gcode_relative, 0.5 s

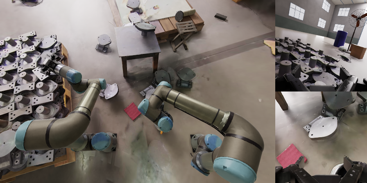R 222 4 210, 48 4 -88, -7 -99 -9, 87. L 490 769 444, 48 87 -11, 87 -45 20, 88. Camera -25 115 1107, 41 2 -91, 2 -100 -2

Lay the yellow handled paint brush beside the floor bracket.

T1 G91 G1 X-19.4 Y-22.9 Z0.4 A-0.9 B2.8 C-4.1 S87.6
